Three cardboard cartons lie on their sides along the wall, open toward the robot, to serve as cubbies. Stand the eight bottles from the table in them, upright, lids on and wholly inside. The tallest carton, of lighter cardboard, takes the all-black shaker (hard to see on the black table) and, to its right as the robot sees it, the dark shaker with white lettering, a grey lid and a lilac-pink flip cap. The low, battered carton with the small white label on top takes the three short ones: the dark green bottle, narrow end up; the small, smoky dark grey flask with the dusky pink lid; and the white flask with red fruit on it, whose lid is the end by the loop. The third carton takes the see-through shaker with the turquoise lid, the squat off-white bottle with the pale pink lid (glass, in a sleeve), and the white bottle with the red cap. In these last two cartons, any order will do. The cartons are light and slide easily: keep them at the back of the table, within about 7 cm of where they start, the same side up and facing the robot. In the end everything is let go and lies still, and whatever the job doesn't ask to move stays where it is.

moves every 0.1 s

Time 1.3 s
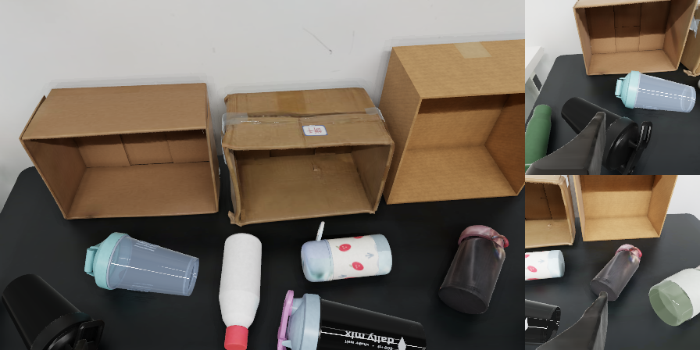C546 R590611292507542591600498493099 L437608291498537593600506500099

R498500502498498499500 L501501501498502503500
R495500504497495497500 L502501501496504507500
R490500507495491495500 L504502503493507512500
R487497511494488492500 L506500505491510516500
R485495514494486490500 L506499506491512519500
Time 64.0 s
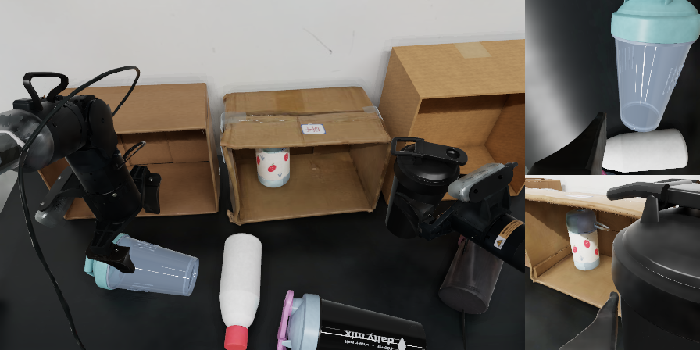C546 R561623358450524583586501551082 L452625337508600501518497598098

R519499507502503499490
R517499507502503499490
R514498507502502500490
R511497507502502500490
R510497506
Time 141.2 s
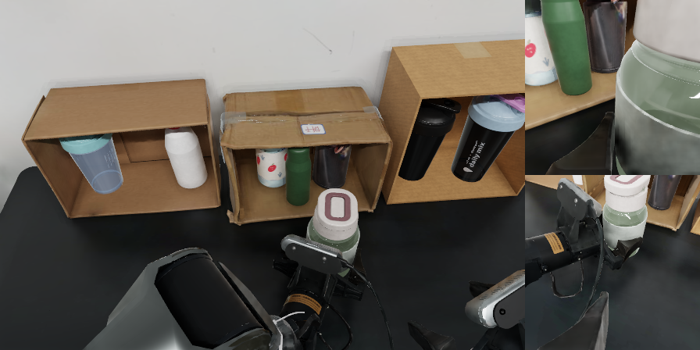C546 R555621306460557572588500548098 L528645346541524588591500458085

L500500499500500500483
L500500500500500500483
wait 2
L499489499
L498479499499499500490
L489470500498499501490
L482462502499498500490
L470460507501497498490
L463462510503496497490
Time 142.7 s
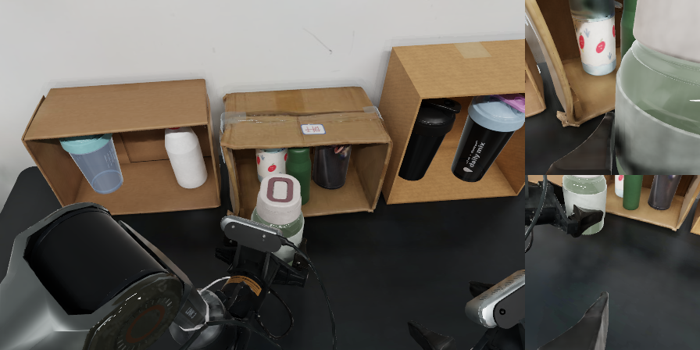C546 R555621306460557572588500548098 L503638346534536587593502463085

L460471511506497496490
L461472511506497496490
L460474511506497496490
L460475512506498496490
L460475512506498496490
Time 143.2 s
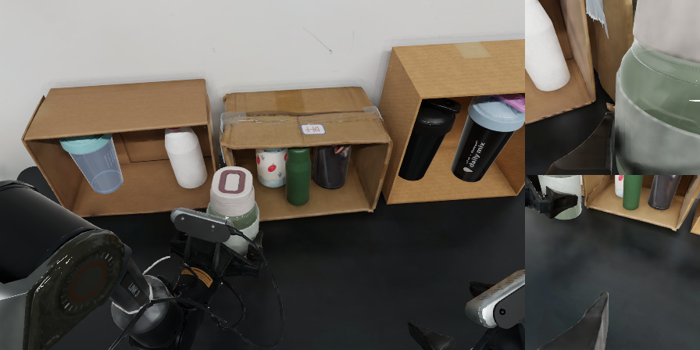C546 R555621306460557572588500548098 L487637348530538588594502467085

L460476513506498497490
L461476513507497497490
L461476514507497497490
L461478515507497497490
L461480517506498498490
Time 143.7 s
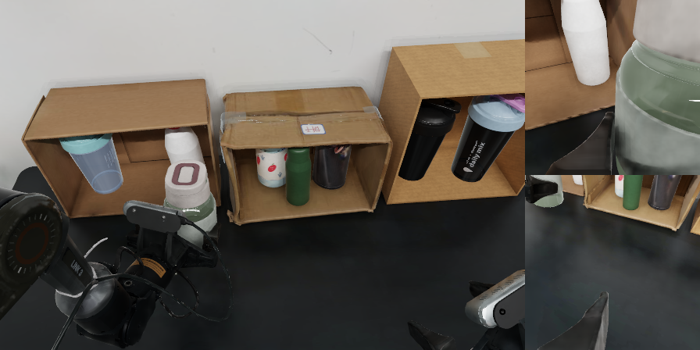C546 R555621306460557572588500548098 L467636352526539588596501471085

L464481517506498498490
L475482513506499498490
L481483514506499498490
L484485515506499498490
L485486516506499498490
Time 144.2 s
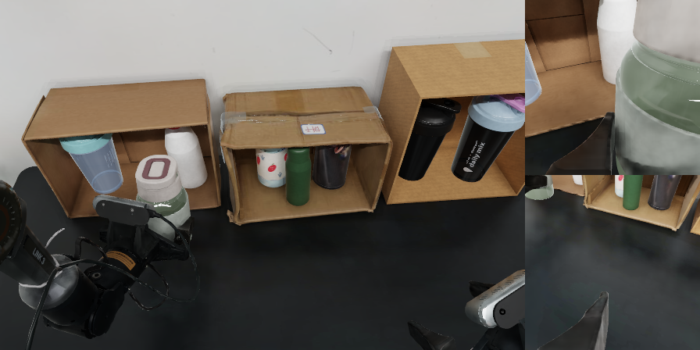C546 R555621306460557572588500548098 L458636355524539589596501473085

L486488515506499498490
L488488513505499499490
L491487512505499499490
L492486511506499499490
L492486511506499498490
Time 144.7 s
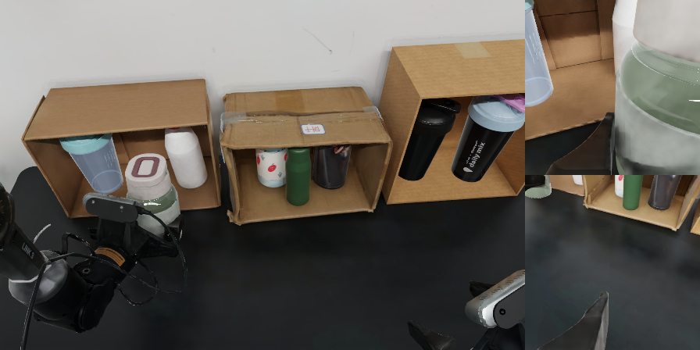C546 R555621306460557572588500548098 L453637357523539589597501474085

L492486512506499498490
L493485512506499498490
L495484511506499499490
L498484509506500499490
L499484508506500499490
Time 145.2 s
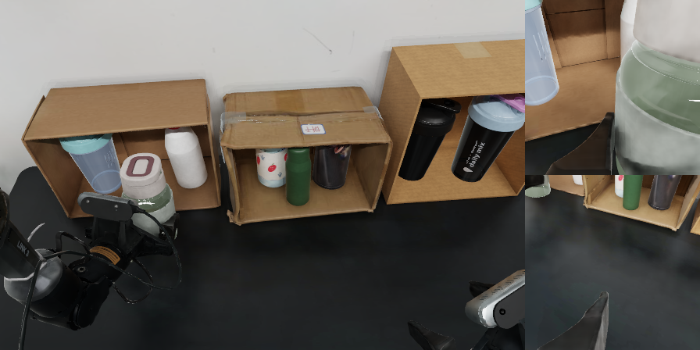C546 R555621306460557572588500548098 L450638358523540589597501475085

L500484508506500499490
L499484508506500499490
L499484508506499499490
L500485507506499499490
L500487506505500499490
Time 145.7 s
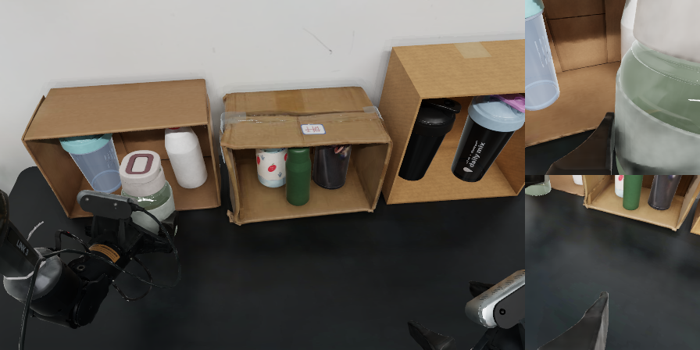C546 R555621306460557572588500548098 L450637359523538590597501475085

L500489504504500499490
L500492503
L500496501
hold
hold
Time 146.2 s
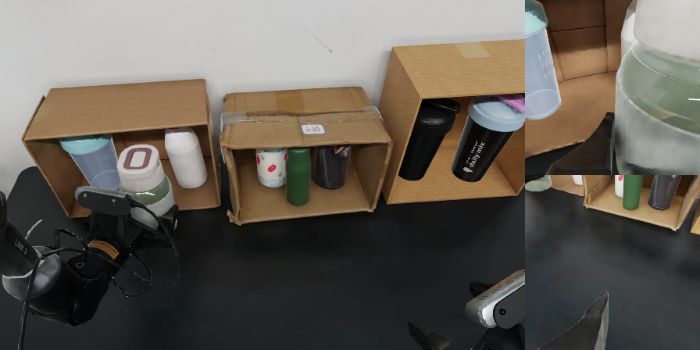C546 R555621306460557572588500548098 L450635360523534591597501475085

hold
L493503506500499500490
L486507512500498500490
L481510522501497499490
L479517526501497499490
L484517532504498498490
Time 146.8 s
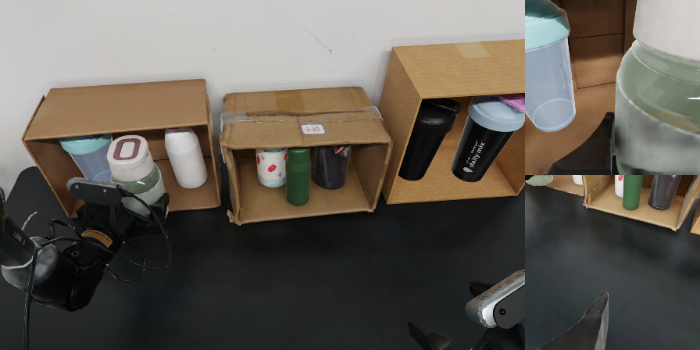C546 R555621306460557572588500548098 L444635368520530593598501478085

L488515537506498498490
L495511526505499499490
L497507527503499499490
L497505527
L497505529501499499490
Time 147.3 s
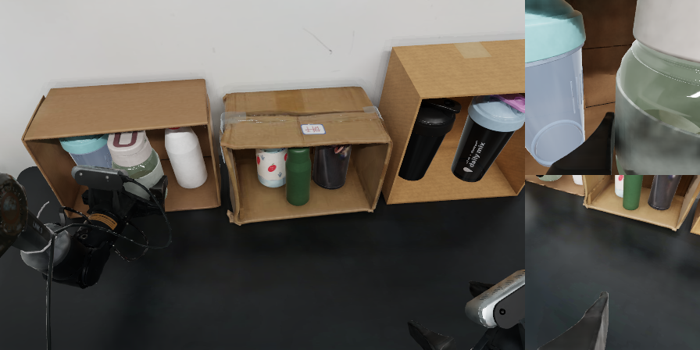C546 R555621306460557572588500548098 L442637380519523595598501480085

L498507520
L499510516
L500511513497500500490
L500510513497500500490
L501509509497500500490
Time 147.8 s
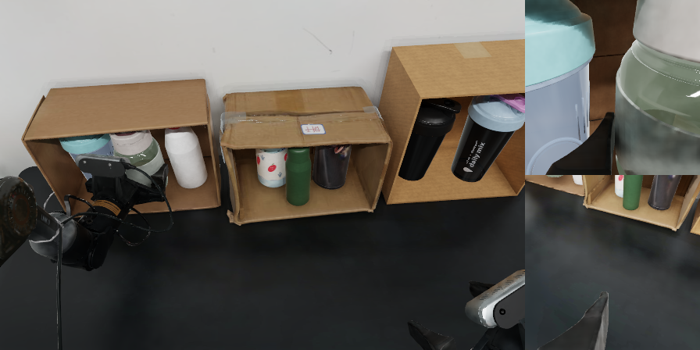C546 R555621306460557572588500548098 L440638388519522596598500481085

L501511506
L502514503
L502516501
L502517500
L501516501
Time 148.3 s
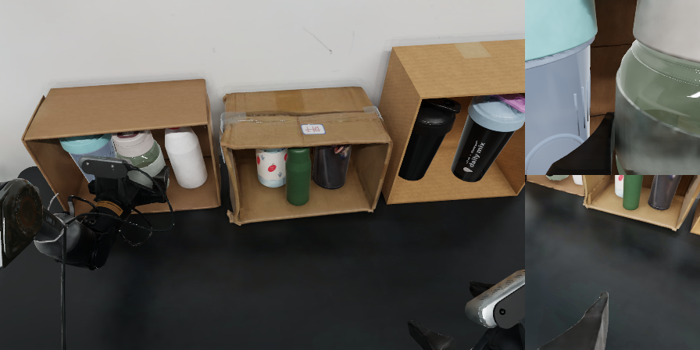C546 R555621306460557572588500548098 L440641390519523596598500481085

L501511501
L501507501
L502504500
L502503500
L502503500
L501503500
L501503500
L500502500
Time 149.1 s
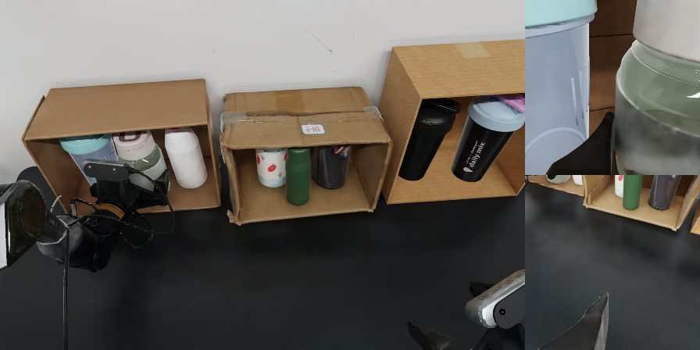C546 R555621306460557572588500548098 L440643390519524595598500481085

hold
hold
hold
hold
L500500500500500500514
L500500500500500500514
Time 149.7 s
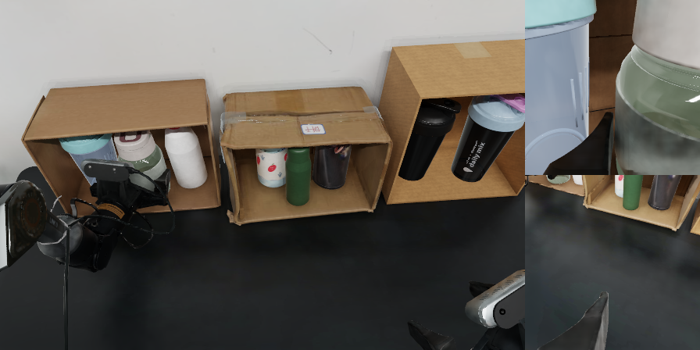C546 R555621306460557572588500548098 L440642390519522596598500481092

L500501500500500500511
L500511496496500501500
L499516495494500501500
L500516495494500501500
L498514485494500500500
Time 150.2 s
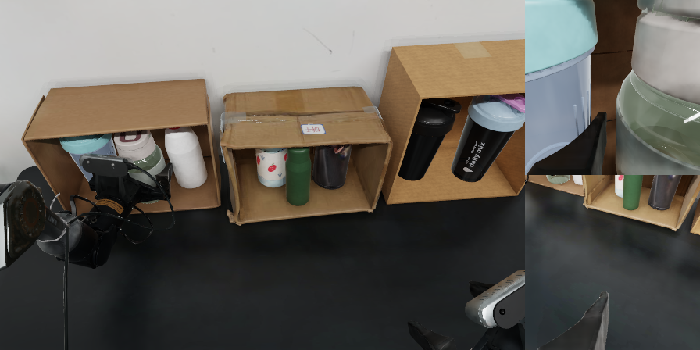C546 R555621306460557572588500548098 L440640391519520596598501481098

L496511475495500500500
L495504464496500500500
L493493460497500500500
L494488468
L497485468498499501500
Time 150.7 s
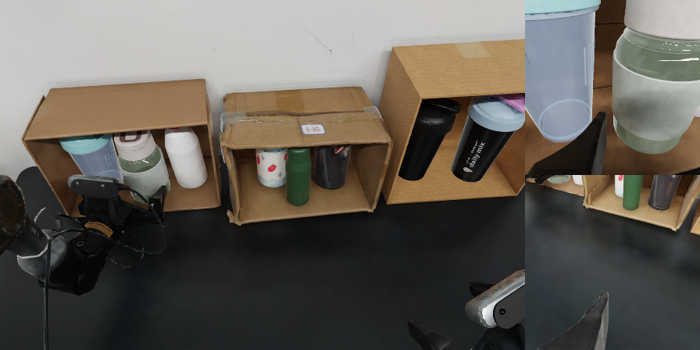C546 R555621306460557572588500548098 L439643378518528594598498482098

L499483465498498501500
L501483463497498501500
L501481463498496500500
L501480462498495500500
L502481463498495501500
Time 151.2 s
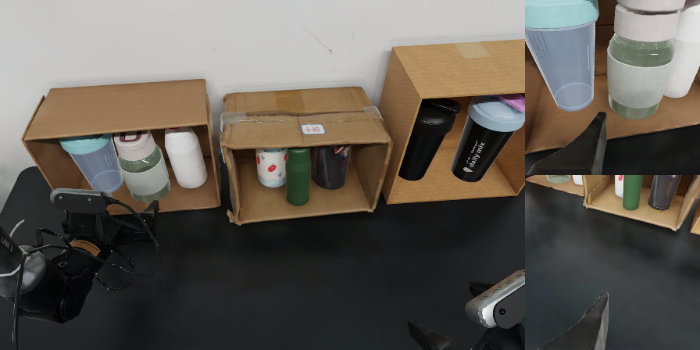C546 R555621306460557572588500548098 L439636363514533593599499485098

L503481463498495501500
L504481463498495501500
L504481466498496500500
L502487476499497500500
L501491480498497500500
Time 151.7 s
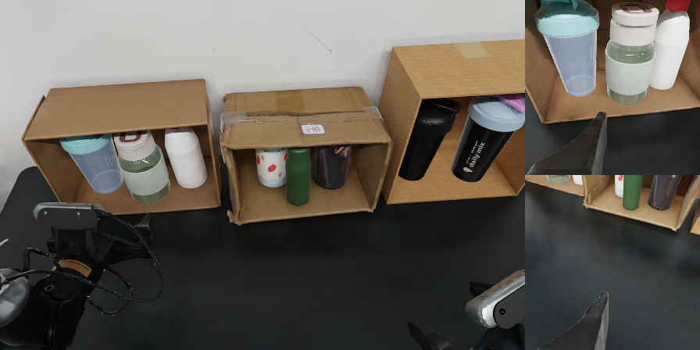C546 R555621306460557572588500548098 L441628349508536593600499491098

L501494480498497500500
L501494480498498500500
L501496483498498500500
L501497486
L501498488
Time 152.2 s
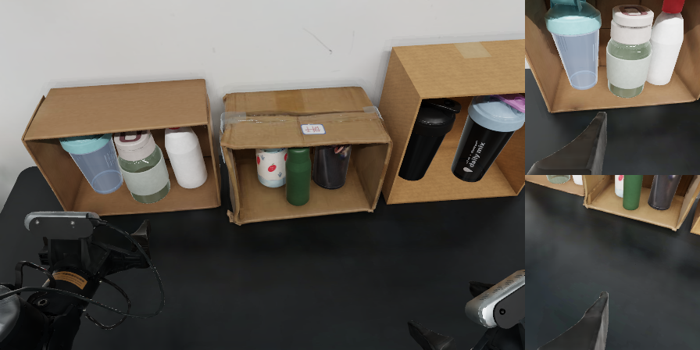C546 R555621306460557572588500548098 L441625343506537593600499494098

L500498489498499501500
L500498489
L500498489498498500500
L500499490
L500501493
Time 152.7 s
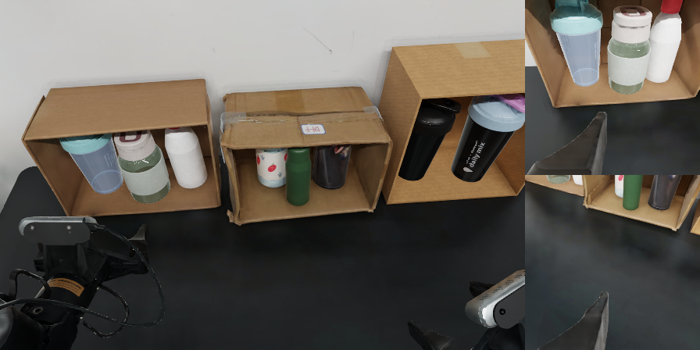C546 R555621306460557572588500548098 L441624340504538592600500495098

L500502496
L500502497
L500501498
L500502498
L500501498
L500501498
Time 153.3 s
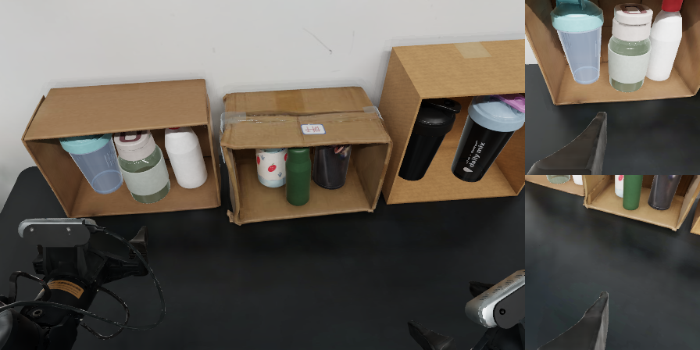C546 R555621306460557572588500548098 L441624339504538592600499496098

hold
hold
hold
hold
hold
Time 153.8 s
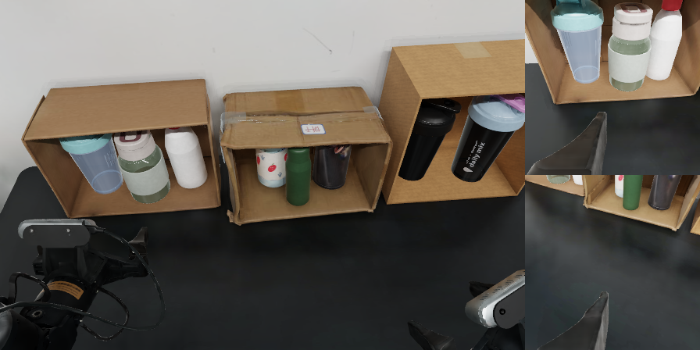C546 R555621306460557572588500548098 L441624339504539592600499496098

hold
hold
hold
hold
hold
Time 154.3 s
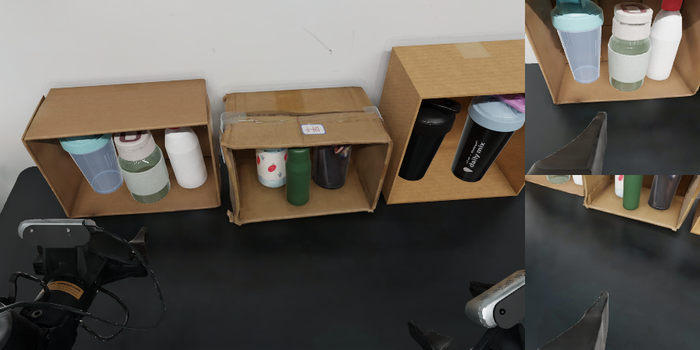C546 R555621306460557572588500548098 L441624339504539592600499496098

hold
hold
hold
hold
hold
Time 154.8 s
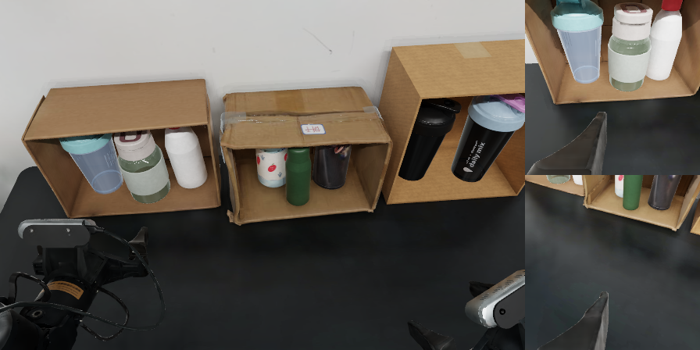C546 R555621306460557572588500548098 L441624339504539592600499496098

done
